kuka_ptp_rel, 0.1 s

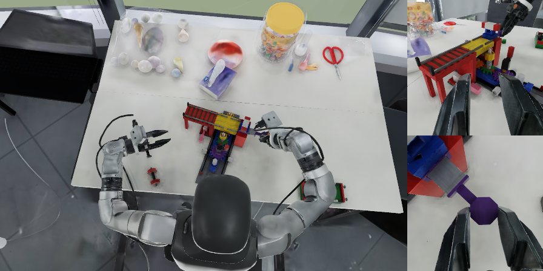R joints -72 -61 42 6 79 75 0, 354 -162 97, 43 25 -87, 52 -86 1, 24. L joints -16 53 11 9 -44 9 -73, 296 177 159, 43 -90 -10, -90 -43 0, 25. Camera -41 37 993, 39 2 -92, 9 -100 2

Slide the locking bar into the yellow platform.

R: PTP_REL {A1 -0.12, A2 0.52, A3 -0.13, A4 0.21, A5 0.39, A6 0.17, A7 -0.73}
R: GRIP(10.2)
